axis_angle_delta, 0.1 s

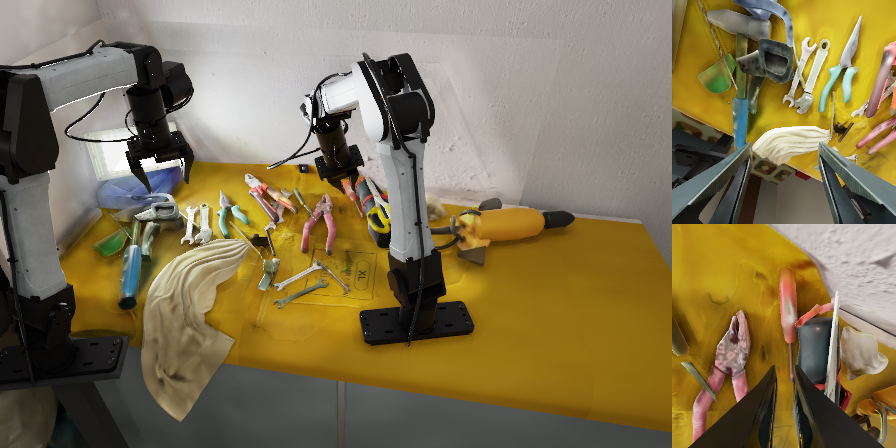R 375 -238 62, 19 -25 -95, 6 -96 27, 20. L 292 140 164, -1 0 -100, 34 -94 -1, 70. Camera -552 -95 696, 78 -10 -62, -13 -99 0

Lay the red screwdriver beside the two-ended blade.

right position: -0.1 -0.1 -0.3; rotation: -0.50 0.62 -0.61 0.4; gripper: 1.9
left gripper: 7.1
